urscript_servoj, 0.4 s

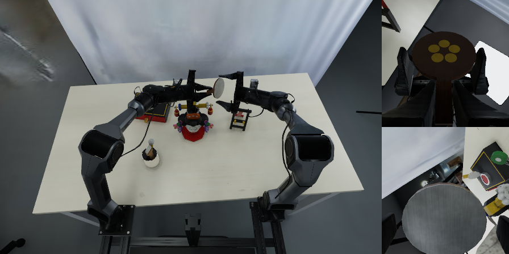R joints -2 97 -61 91 54 5, 417 -141 273, 57 77 -29, -55 10 -83, 99. L joints -25 109 -85 -90 47 -16, 391 -82 298, 26 -93 -27, 54 -9 84, 16. Camera -161 4 934, 53 -2 -85, -5 -100 -1
servoj([-0.0310, 1.6889, -1.0570, 1.5829, 0.9501, 0.0898]) # right
rq_move(1) # right
servoj([-0.4384, 1.9045, -1.4764, -1.5784, 0.8265, -0.2864]) # left
rq_move(215) # left

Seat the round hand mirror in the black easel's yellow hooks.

servoj([-0.0276, 1.6977, -1.0694, 1.5848, 0.9551, 0.0830]) # right
rq_move(22) # right
rq_move(255) # left
